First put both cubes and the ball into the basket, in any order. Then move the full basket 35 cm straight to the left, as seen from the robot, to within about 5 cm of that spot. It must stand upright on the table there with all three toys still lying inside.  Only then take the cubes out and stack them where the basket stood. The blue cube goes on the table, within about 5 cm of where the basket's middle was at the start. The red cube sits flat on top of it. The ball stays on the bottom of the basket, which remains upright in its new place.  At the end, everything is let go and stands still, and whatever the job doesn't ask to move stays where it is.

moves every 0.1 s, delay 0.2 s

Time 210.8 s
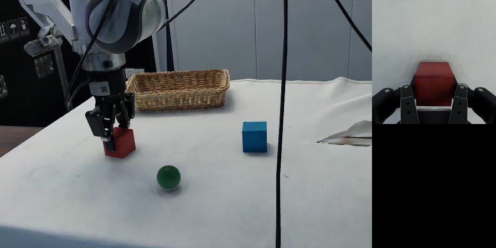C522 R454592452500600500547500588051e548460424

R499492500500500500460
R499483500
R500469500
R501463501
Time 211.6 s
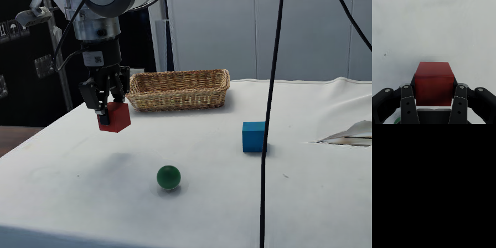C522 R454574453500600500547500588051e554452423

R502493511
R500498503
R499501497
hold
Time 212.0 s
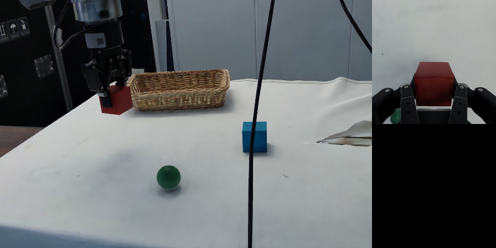C522 R455570457500600500547500588051e556450424

hold
hold
hold
hold
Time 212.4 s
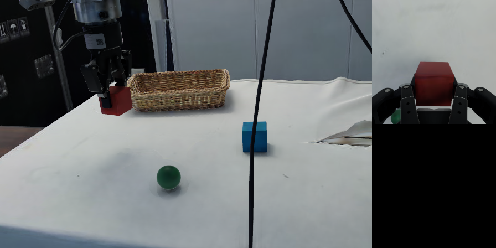C522 R455570457500600500547500588051e556450424

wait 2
R502500512500498500490
R505500523500497500490
R509500542499495500490
R511500551499492500490
R511500557499492500490
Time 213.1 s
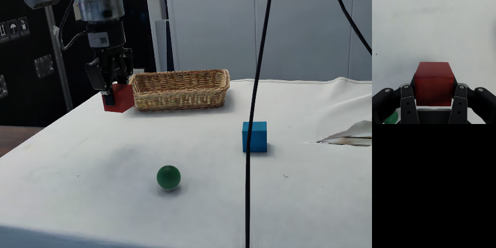C522 R457570466500600501542499591051e556451428

R511500556499492500490
R511500556499491500490
R511500557499491500490
R511500558499491500490
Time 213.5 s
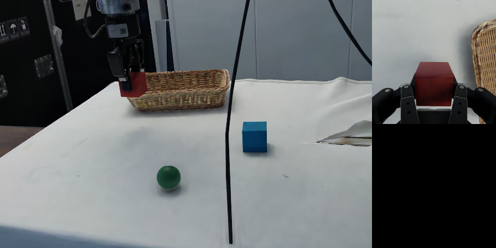C522 R462570489500600501532499595051e556453436

R511500557499491500490
R510500556499491500490
R510499556499492500490
R507505545499494500490
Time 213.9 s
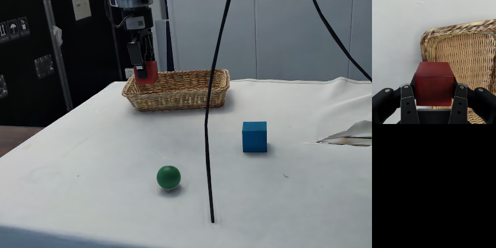C522 R468570514500600501518499598051e556459447

R505511534499496500490
R501526516
R499536507
R498535501
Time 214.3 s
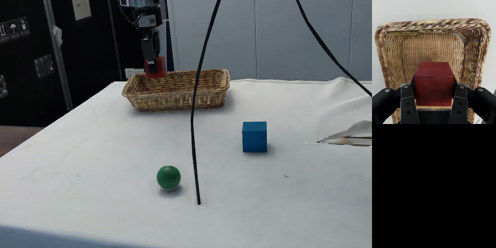C522 R472574532501600501511499599051e556468456

R498528501
R499516501
R499512500
R499507499499500501520
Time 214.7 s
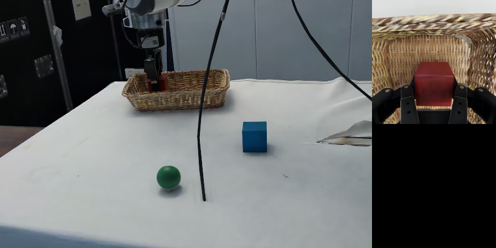C522 R472587533501600501510499599051e553475459

R498503499499500501520
R499500500499500501520
R500500500499500500513
hold
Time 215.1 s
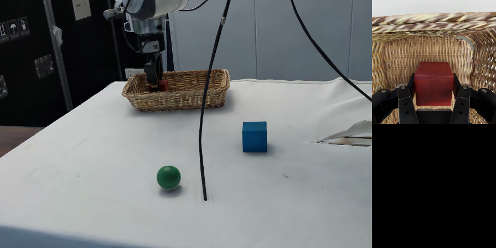C522 R472590533501600500510500599061e553477459

hold
hold
hold
hold
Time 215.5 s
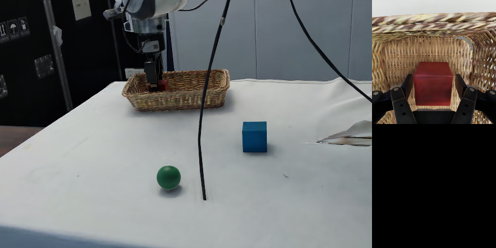C522 R472590533501600499510500599070e553476459

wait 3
R500489500
R500477500
R501462499500500500518
R503456498500501500518
R509468490501501500515
R513481482501501499506
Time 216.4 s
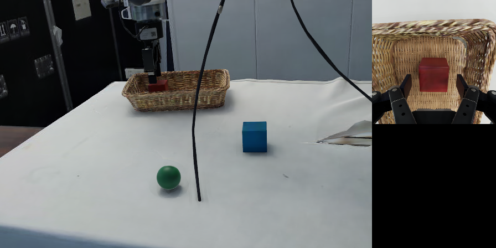C522 R471576533500600499511501599082e555470457

R522496467
R527500459
R534500451501502500500
R536500449
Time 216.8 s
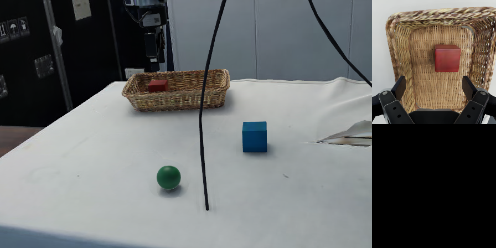C522 R478572521501600499511501599088e561457450

R536500449501502500500
R535501449
R535500449
R535500449501502501500
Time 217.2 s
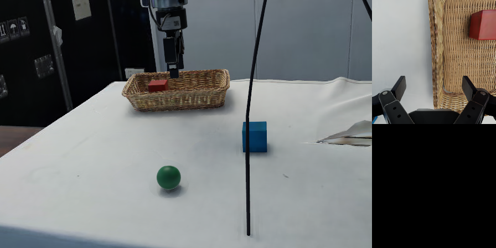C522 R492572499501600499514501599088e571442439

R536500449
R536500449
R535500449501502500500
R534500448
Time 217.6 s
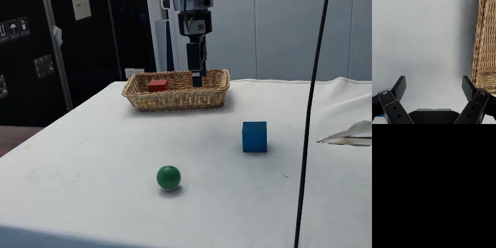C522 R504572480500600499516501599088e581433431

R534502449
R534503449501501501500
R530509455
R526513461
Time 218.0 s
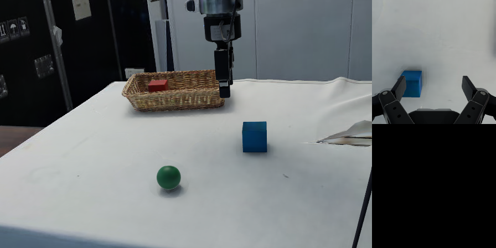C522 R519573455501600499518501598088e594427423

R518513474
R512510484
R505503494
R502501498
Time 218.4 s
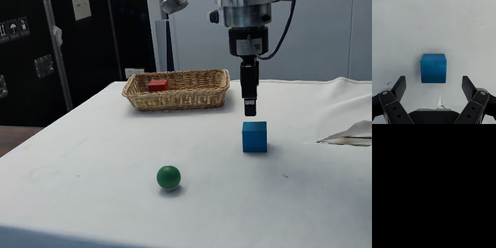C522 R527578443500600499518501598088e599426420

hold
hold
hold
hold
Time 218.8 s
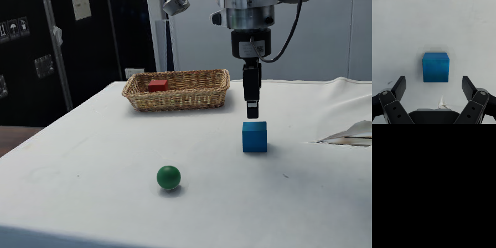C522 R528578443500600499518500598088e598426420

R501510499
R500519499
R500528499
R499528500
R498522500500501500460
R498518500500501500460
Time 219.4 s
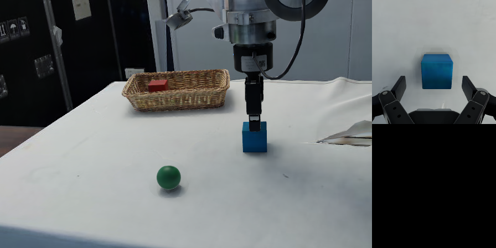C522 R528587442500600500518500598088e590428422

R498509500500500500460
R499503500500500500460
R499499501500500500460
R500499500500500500460
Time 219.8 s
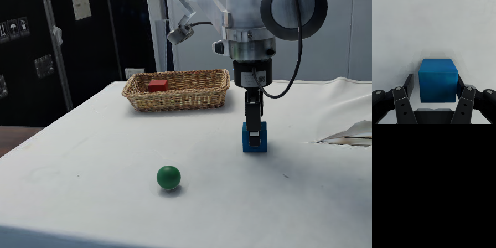C522 R528592442500600500519500598057e583431423

R501500500500500500460
R501500500500500500460
R500491500500500500460
R500483500
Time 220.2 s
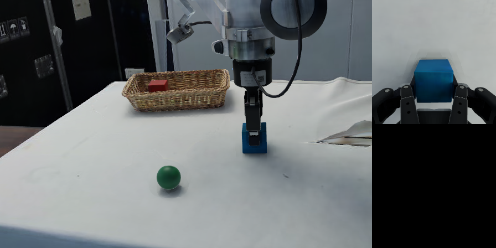C522 R528592442500600500519500598051e585430422

R501469500
R502463500
R501463503
R501466505
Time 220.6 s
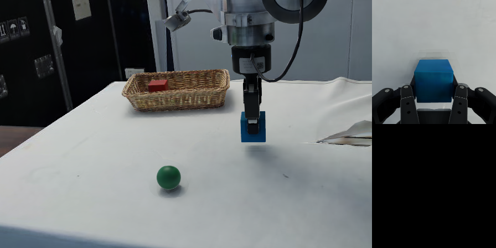C522 R527581442500600500519500598051e595427421

R499476512
R497482516
R498493511
R500499503
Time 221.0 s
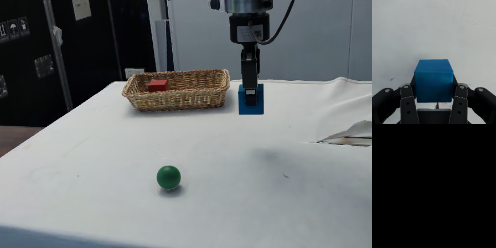C522 R526570446500600500519500598051e607425419

R501501498
hold
hold
hold
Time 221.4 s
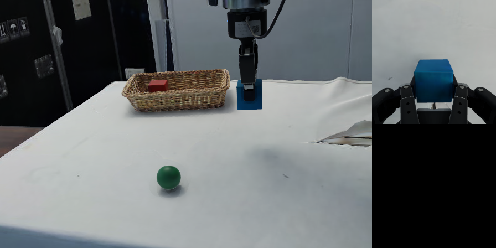C522 R527569447500600500519500598051e606425419

R496500513
R493500526
R488501546500498500490
R485501555
R482500561499498499490
R482500562
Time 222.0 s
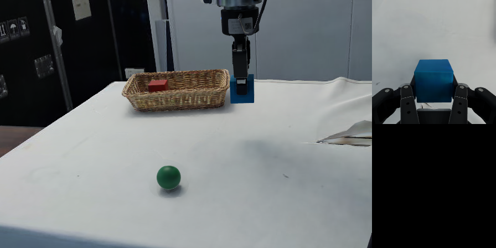C522 R523569460499600501518499598051e602426422

R482501562499498499490
R482501562499497500490
R481501562
R481500563499498500490
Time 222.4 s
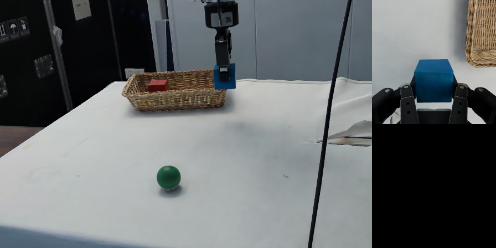C522 R517569487500600501515499599051e588430430

R482501562
R481500560499498500490
R483504552
R485508544499498500490
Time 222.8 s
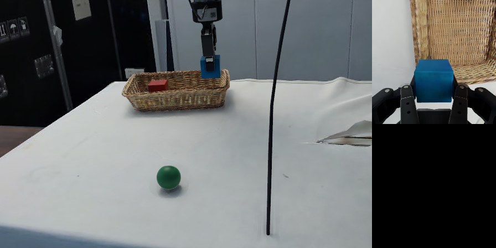C522 R510569514500600501512499599051e577439440

R490524525
R494535513
R498538503
R497532502
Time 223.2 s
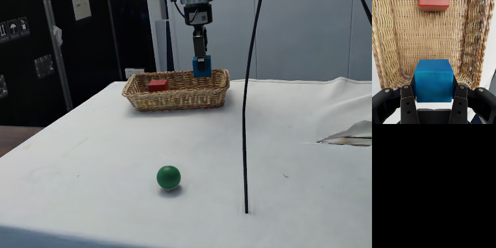C522 R506578530501600500510500599051e568449450

R498520500
R498515501
R499508501499500500519
R499503501499500500519
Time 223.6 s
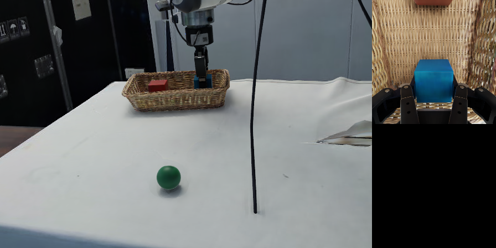C522 R506588530500600500510500599051e564455453

R499501500500500500519
R499501499500500501513
hold
hold
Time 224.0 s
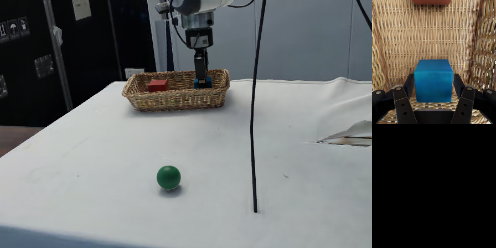C522 R505589530500600500510500599070e564456454

hold
hold
R500488500
R500476500
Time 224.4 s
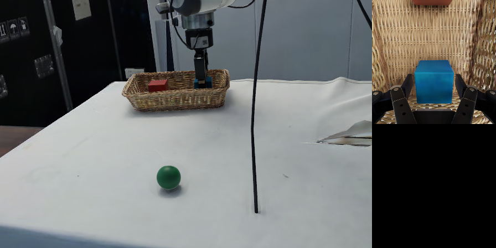C522 R505589530500600500511500599070e564455453

R501462498499500499518
R502458497500500499518
R499470487500500499515
R498483477500500499506
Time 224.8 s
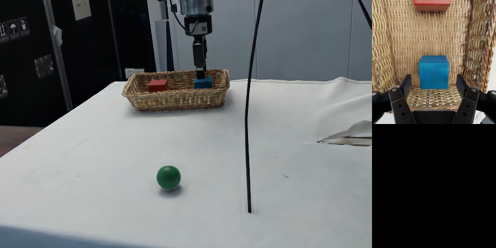C522 R505578530499600500510500599077e567450451

R496497460
R493500450
R492500441
R492500440
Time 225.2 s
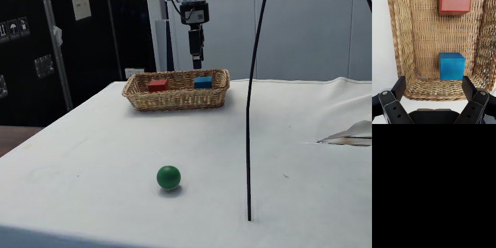C522 R503572518500600499510501599088e571444444

R492501441
R492501441
R491501441
R491500441
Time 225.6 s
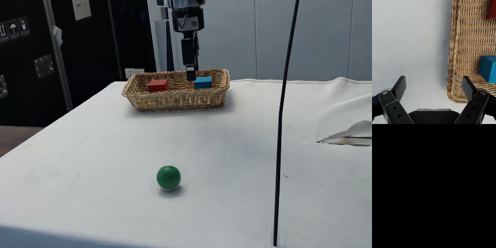C522 R497572489500600499510501599088e575437433

R491500441
R491500441
R491501441
R491501442
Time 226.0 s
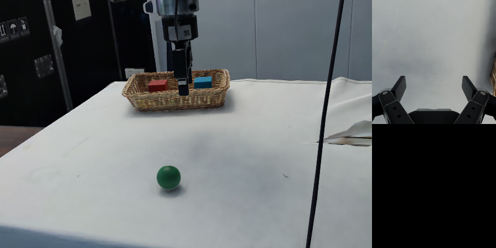C522 R493572463500600499510501599088e577434425

R491501442
R491500441
R490502441
R490504442
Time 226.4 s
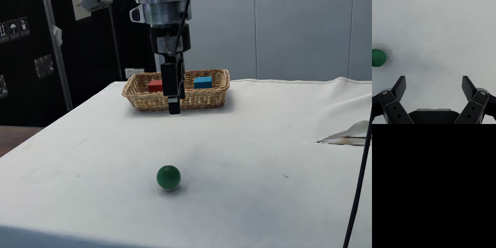C522 R489572440500600499510501599088e578433419

R491511450
R491517457
R493517472
R495513482
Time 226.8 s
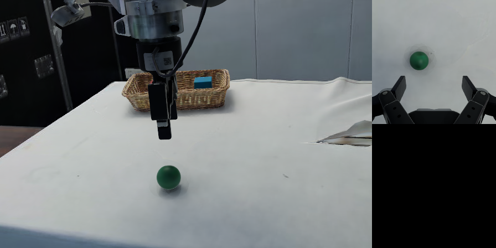C522 R485575416500600499510501599088e576434413

R497505495
R498502500
R499500502
R499501501
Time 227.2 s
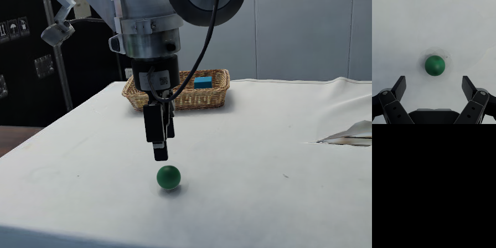C522 R484579409500600500510500599088e571437411

hold
R499511501
R499520500
R499528500
R498528500
R498521500500500500460
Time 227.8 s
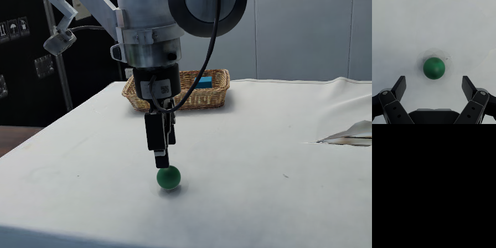C522 R484586410500600500510500599088e568439411

R498518500500500500460
R498509499500500500460
R498503500500500500460
R499499500500500500460
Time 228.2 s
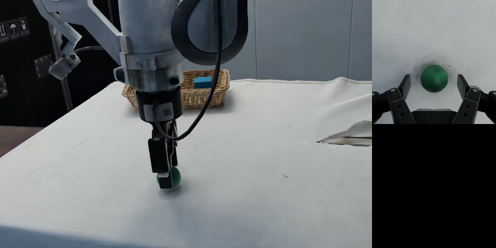C522 R484593409500600500510500599066e563443410

R500499500500500500460
R501500500500500500460
R501500500500500500460
R500492500500500500460
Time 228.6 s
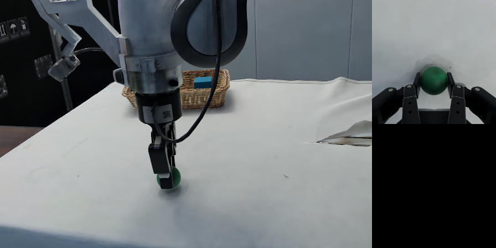C522 R483593409500600500510500599044e563443410

R500483500500500500460
R501470501
R502463501
R502463504
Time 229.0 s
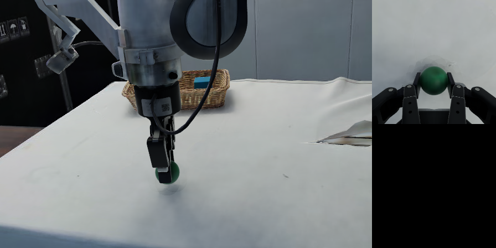C522 R483586409499600500510500599044e567440411

R502466506
R502477513
R502484517
R501494512
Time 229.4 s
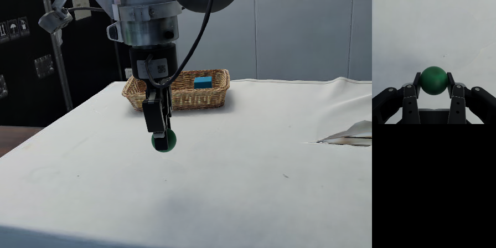C522 R483573411499600500510500599044e575435412

R501498503
R501500497
hold
hold
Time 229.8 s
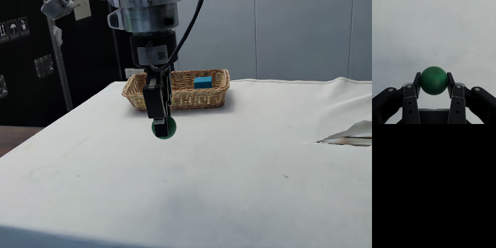C522 R483570414500600500510500599044e577433413

hold
hold
hold
hold
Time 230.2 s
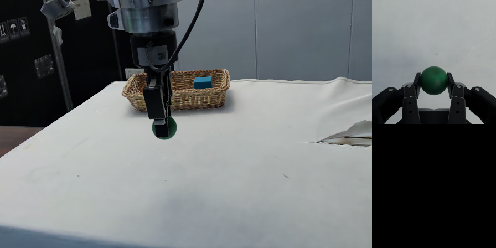C522 R484570414500600500510500599044e577433413

R500500512
R500500525
R501500544
R501501553
R501501559
R501501560
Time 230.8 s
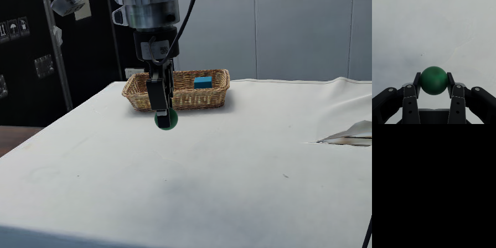C522 R485570431500600501511499599044e577433417

R500501560
R500501560
R500502560
R500502561
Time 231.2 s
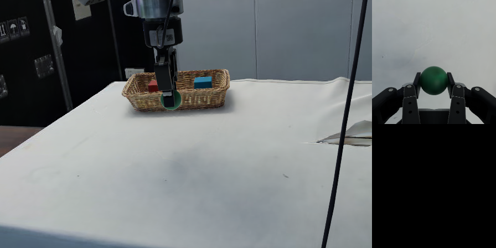C522 R486570458500600501510499599044e575435424

R499502560
R499501560
R500502561
R500501561
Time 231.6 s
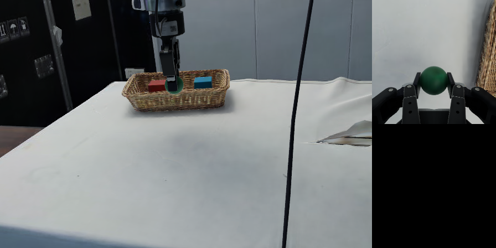C522 R487570481500600501511499599044e571439431

R499501561
R498501561
R498502561
R499502560
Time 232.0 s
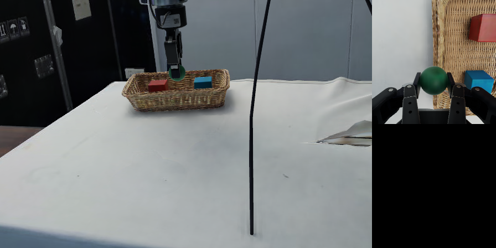C522 R489570511500600501511499599044e566446442

R498507549
R498512539
R497527521
R497537510
